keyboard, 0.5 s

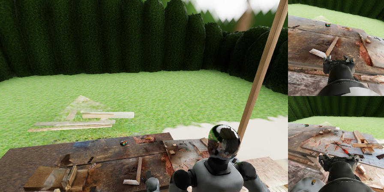R 725 1172 953, -36 59 72, 91 3 42, 102. L 26 1184 863, -12 69 71, 96 -11 27, 71. Camera 1299, 0 39 92, 100 0 0

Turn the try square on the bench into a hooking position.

L> a31 f17 w7 k6 q18 l5 x1
